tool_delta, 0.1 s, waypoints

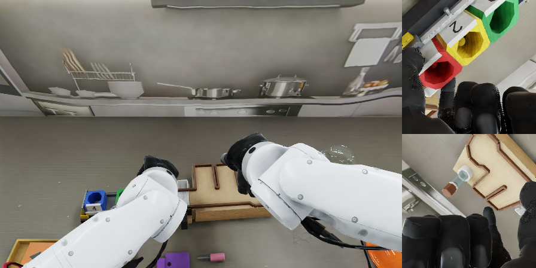R 98 495 398, 0 100 -1, 8 -1 -100, 43, tips -27 -126 178, -29 -186 179, -13 -137 112, 2 -131 102, 13 -132 90. L -89 604 432, 0 100 1, -9 -1 100, 41, tips -7 124 185, -7 181 183, 2 139 117, 13 138 107, 27 128 86. Camera 682, 1 68 73, 100 -1 0

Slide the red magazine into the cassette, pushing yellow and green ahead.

R500500500500500500504t501499500i500500500 L512500499500500500459
